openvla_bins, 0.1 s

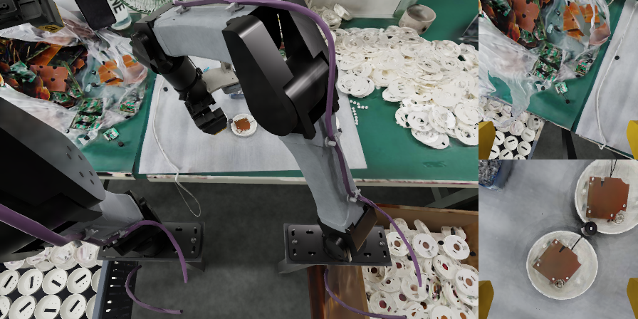R -70 -119 624, 29 30 91, 44 80 -40, 93. L -328 -183 367, -17 0 98, 92 -35 16, 93. Camera 768, 0 -45 -89

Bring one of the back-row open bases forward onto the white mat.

128 129 130 128 128 128 255 128 128 128 128 128 128 255
